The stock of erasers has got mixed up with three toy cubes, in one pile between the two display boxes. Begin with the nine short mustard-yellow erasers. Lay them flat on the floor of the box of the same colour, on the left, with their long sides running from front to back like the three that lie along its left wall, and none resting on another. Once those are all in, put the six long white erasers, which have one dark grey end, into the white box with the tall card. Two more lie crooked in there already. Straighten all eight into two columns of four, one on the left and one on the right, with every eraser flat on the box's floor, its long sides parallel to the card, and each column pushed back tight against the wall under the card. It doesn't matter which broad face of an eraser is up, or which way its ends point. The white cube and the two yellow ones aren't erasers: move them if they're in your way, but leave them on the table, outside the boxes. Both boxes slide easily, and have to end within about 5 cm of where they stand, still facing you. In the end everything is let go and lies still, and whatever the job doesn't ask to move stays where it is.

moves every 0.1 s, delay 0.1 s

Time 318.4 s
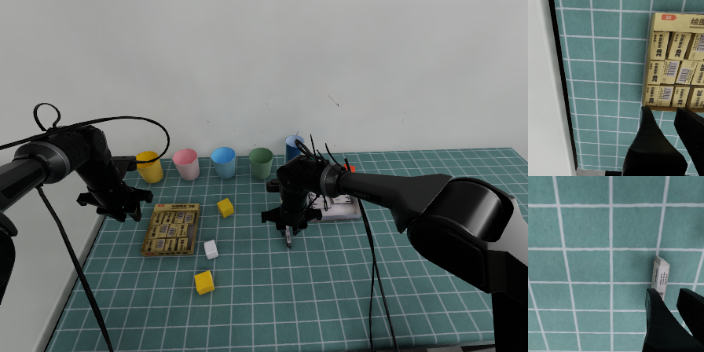C549 R513650325501600501600499506024 L418628321501600499600499507029

R500512500
R500512500
R500511500
R500508500
R500505500
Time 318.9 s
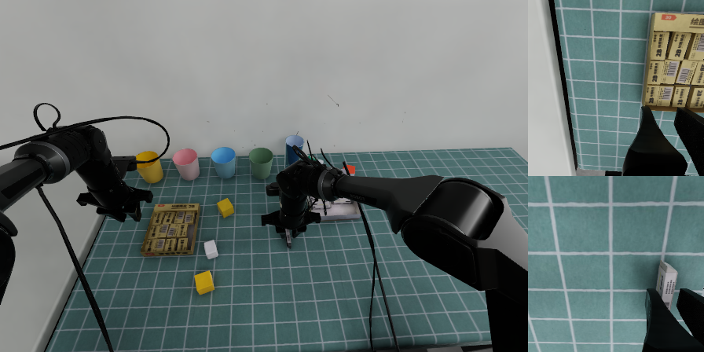C549 R512653325501600501600499506024 L418628321501600499600499507029

R500504500
R500503500
R500503500
R500503500
hold
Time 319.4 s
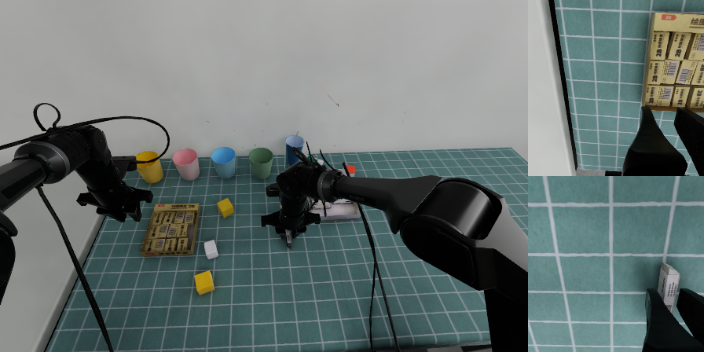C549 R512654325500600502600500506024 L418628321501600499600499507029

hold
hold
hold
hold
R500500500500500500477
R500500500500500500477
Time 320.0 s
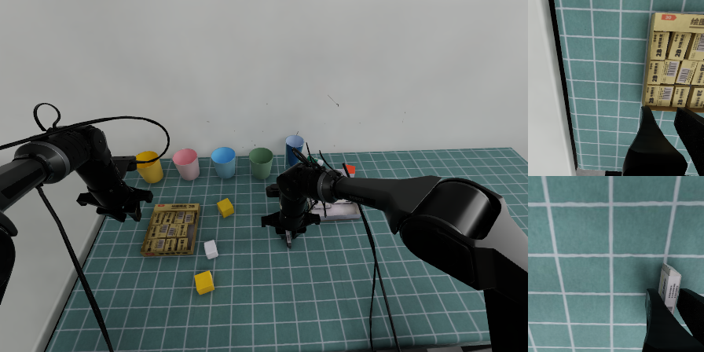C549 R512655325500600502600500506017 L418628321501600499600499507029

R500500500500500500490
R500500500500500500492
R500500500500500500492
R500499500500500500492
R501492499499498507492
R501484498498496514492
R500485499498494520492
